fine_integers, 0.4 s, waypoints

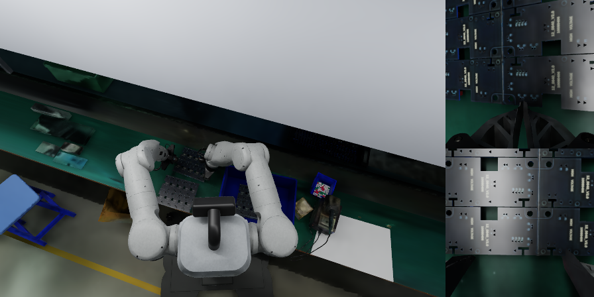R 443 33 16, 7 17 -98, 92 -38 0, 82. L 522 225 17, 25 -30 -92, -86 36 -35, 5. Camera -125 -15 1321, 48 -2 -88, -3 -100 1
44258,3345,1646,-25212,-16800,-2266,8220,52249,22514,1703,-16367,25552,-6094,457

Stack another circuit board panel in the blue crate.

44672,4556,2330,-25010,-16681,-2741,8220,51687,21498,1856,-16390,25659,-6232,341
